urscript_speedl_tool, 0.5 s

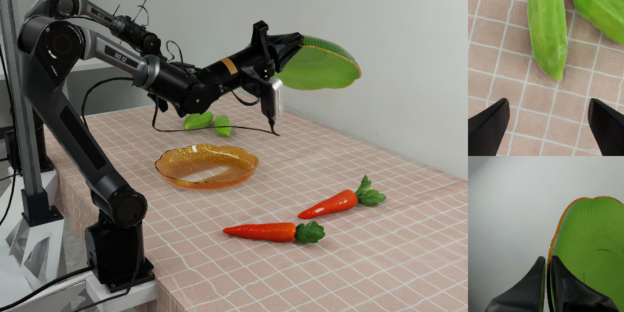R 112 174 1033, 85 -33 41, 10 87 49, 5. L -178 467 1593, 25 94 23, 71 -2 -71, 76. Camera 543, 0 36 93, 100 0 0

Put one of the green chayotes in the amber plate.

speedl(in_tool([0.000, 0.000, 0.000, 0.00, 0.00, 0.00]), a=5) # right
rq_move(255) # right
speedl(in_tool([0.128, 0.009, 0.087, 0.11, 0.00, -0.24]), a=5) # left
rq_move(63) # left
